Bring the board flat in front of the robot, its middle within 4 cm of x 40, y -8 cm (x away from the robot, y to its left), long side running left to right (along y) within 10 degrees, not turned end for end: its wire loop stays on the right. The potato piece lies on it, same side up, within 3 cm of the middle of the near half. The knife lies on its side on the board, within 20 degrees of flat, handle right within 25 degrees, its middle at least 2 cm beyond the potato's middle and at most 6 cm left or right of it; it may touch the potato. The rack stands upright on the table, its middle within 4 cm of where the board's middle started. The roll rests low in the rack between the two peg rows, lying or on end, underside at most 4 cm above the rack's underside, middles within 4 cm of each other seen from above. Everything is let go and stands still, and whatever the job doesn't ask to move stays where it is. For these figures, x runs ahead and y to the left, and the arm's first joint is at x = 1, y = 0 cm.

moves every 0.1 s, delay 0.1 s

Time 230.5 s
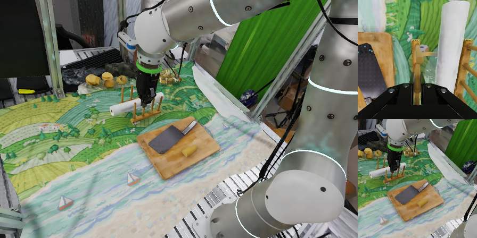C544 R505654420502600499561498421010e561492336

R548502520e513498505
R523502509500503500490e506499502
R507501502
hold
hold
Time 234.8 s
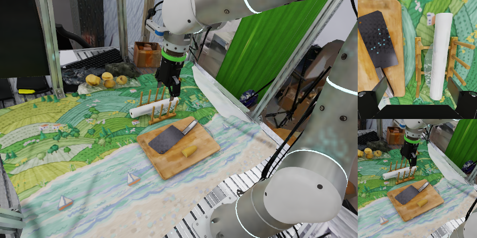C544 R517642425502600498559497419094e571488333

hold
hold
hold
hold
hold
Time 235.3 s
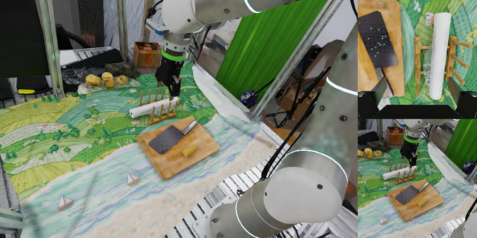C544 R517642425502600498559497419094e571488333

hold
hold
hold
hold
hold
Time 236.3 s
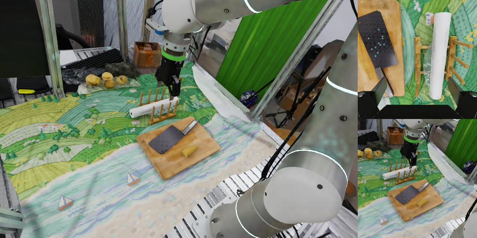C544 R517642425502600498559497419094e571488333

done
